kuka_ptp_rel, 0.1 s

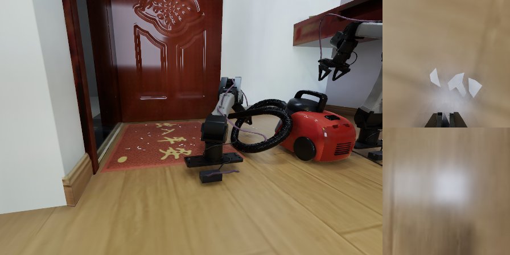R joints -12 74 91 -80 -6 -12, 271 -390 319, 47 1 -89, 2 -100 0, 90. L joints -34 158 138 -32 29 28, 496 -81 42, 18 -70 -69, -96 -29 5, 4. Camera -569 560 306, 95 -22 -24, -23 -97 0

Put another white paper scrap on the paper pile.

L: PTP_REL {A1 -0.33, A2 0.28, A3 0.14, A4 -0.27, A5 -0.58, A6 -0.04}
L: GRIP(1.2)
